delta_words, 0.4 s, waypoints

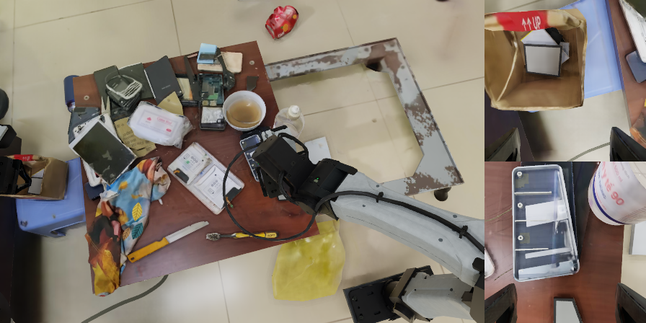R 89 680 214, -13 88 45, 94 -4 34, 67. L -472 623 168, -3 99 10, 100 3 -3, 61. Camera 768, 1 95 32, 100 -1 0

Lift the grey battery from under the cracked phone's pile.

R right 37 up 9 near 68 tipnear 9 ccw 10 tipright 2 close 11 L right 0 tipaway 0 close 1
